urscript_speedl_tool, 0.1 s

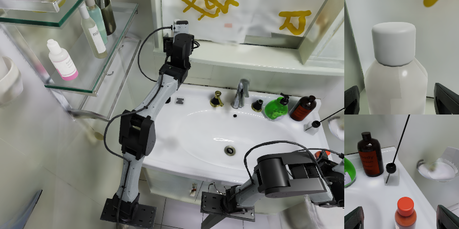R 599 714 298, 48 22 85, 87 1 -50, 69. L 16 490 737, -10 2 100, 100 1 10, 73. Camera 881, -1 82 57, 100 1 0

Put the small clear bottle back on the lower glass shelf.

speedl(in_tool([0.000, 0.000, 0.000, 0.00, 0.00, 0.00]), a=5) # right
rq_move(73) # right
speedl(in_tool([0.000, 0.000, 0.000, 0.00, 0.00, 0.00]), a=5) # left
rq_move(64) # left
